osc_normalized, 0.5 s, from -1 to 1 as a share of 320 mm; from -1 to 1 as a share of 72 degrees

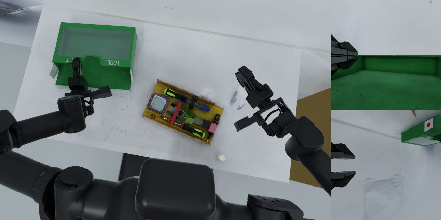R 444 -180 284, 74 67 -10, 15 -1 99, 27. L 425 444 116, 93 32 -17, -18 -2 -98, 3. Camera 153 29 1191, 13 3 -99, 17 -98 0

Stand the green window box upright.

[0.000, 0.000, 0.000, 0.000, 0.000, 0.000, 0.51, -0.001, 0.004, 0.198, 0.002, 0.315, -0.178, 1.00]
